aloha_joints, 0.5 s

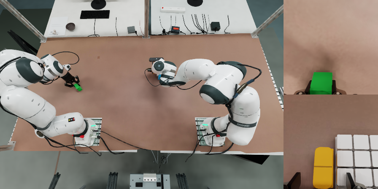R joints 56 39 -14 -109 -32 162 75, 530 -74 39, 42 0 -91, -1 -100 0, 75. L joints 16 21 8 -134 -11 134 -6, 385 676 25, -27 -21 -94, 62 -79 0, 32. Camera -46 36 1054, 31 2 -95, -1 -100 -2
[0.277, 0.359, 0.138, -2.346, -0.193, 2.344, -0.102, 0.36, 0.970, 0.681, -0.251, -1.896, -0.550, 2.826, 1.303, 0.84]

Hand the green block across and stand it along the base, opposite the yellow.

[0.270, 0.275, 0.150, -2.367, -0.167, 2.283, -0.123, 0.00, 0.966, 0.631, -0.243, -1.922, -0.549, 2.803, 1.289, 0.84]
